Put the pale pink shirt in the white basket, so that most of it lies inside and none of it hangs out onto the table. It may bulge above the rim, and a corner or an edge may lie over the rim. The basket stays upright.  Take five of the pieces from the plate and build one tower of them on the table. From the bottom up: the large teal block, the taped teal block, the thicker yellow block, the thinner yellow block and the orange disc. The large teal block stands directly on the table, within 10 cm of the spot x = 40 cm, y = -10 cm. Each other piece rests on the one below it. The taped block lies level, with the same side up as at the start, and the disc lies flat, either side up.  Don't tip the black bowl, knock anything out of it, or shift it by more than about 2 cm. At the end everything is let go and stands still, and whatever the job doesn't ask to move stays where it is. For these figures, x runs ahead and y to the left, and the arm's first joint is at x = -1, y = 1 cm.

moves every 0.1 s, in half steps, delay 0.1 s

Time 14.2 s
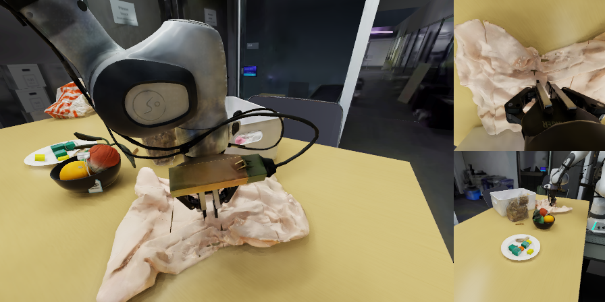C526 R490578327501600504403502477020e423434270

R500534488492496503490
R500534488492496503490
R500534488492496501490
R500508488492498501490
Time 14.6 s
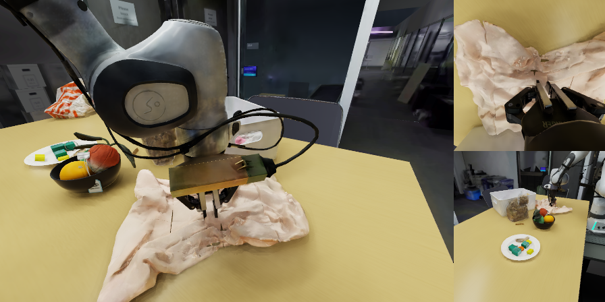C526 R490578327501600504403502477020e422434270

R500482488492498501490
R500432488492498501490
R498382486494498501490
R498334488496500502481
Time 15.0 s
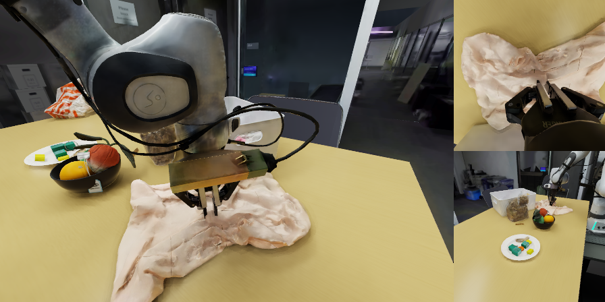C526 R490574327501600503403502475017e421434267

R500302488498502500485
R502286484498504500486
R500284482498504498486
R500288482496504497490
